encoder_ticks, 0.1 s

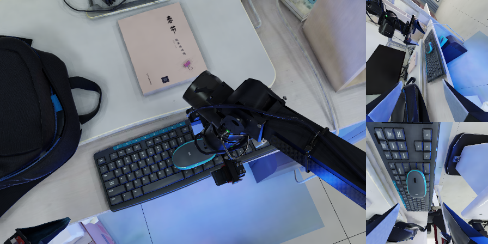R joints 30 121 110 -71 -10 118, 378 -70 117, 3 21 -98, -100 -1 -3, 86. L joints 17 83 42 -22 71 126, 310 222 144, 40 -87 -29, -54 3 -84, 85. Camera 234 35 795, 31 -12 -94, -36 -93 0
2394,3426,3305,1241,1939,3388,86,2241,2998,2525,1803,2857,3476,85

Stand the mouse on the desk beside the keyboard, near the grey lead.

2392,3438,3313,1201,1941,3374,87,2244,2993,2528,1797,2858,3479,85
